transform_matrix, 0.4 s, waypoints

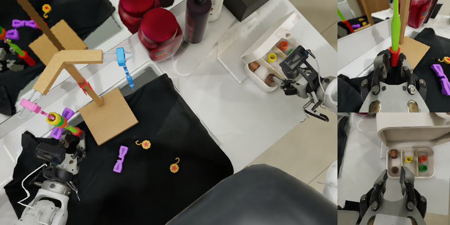R 259 -452 89, 72 9 -68, 12 -99 0, 35. L 483 120 55, 61 -77 -17, -79 -62 0, 22. Camera 211 -7 980, 17 -13 -98, -61 -79 0
right matrix: 0.678 0.123 0.725 0.259 0.081 -0.992 0.093 -0.452 0.731 -0.004 -0.683 0.089; gripper: 0.035
left matrix: 0.106 -0.785 0.610 0.483 -0.134 -0.619 -0.774 0.120 0.985 0.001 -0.171 0.055; gripper: 0.022

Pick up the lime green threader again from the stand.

right matrix: 0.679 0.123 0.724 0.259 0.081 -0.992 0.092 -0.452 0.730 -0.004 -0.683 0.089; gripper: 0.034
left matrix: 0.104 -0.785 0.610 0.481 -0.134 -0.619 -0.774 0.123 0.985 -0.001 -0.170 0.066; gripper: 0.000
